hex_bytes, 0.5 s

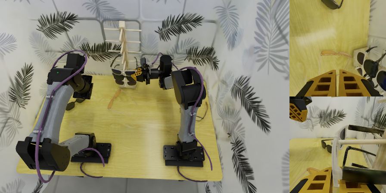R -64 697 556, -100 2 -4, -4 2 100, 5. L -264 653 428, -2 92 39, 13 -38 91, 0. Camera 871, 0 86 52, 100 0 0

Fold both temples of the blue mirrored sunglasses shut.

8E18037F98047F57B7FFF800800800800800800FFF
